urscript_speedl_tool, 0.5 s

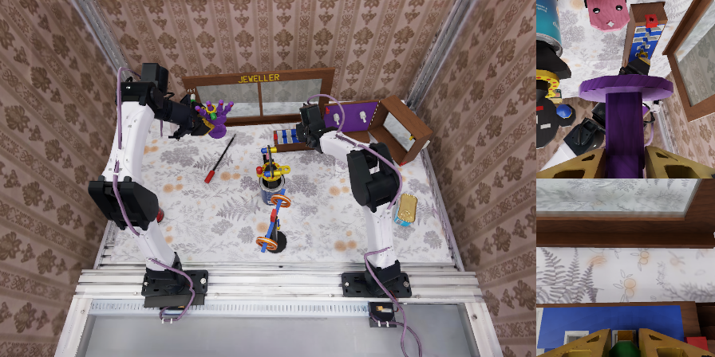R 113 863 720, -5 67 74, 100 -1 7, 14. L -195 645 566, 67 70 25, -18 -17 97, 20. Camera 947, -3 86 50, 100 4 0

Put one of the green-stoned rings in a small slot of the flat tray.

speedl(in_tool([0.013, -0.002, -0.012, 0.00, 0.01, -0.02]), a=5) # right
rq_move(255) # right
speedl(in_tool([0.000, 0.000, 0.000, 0.00, 0.00, 0.00]), a=5) # left
rq_move(255) # left
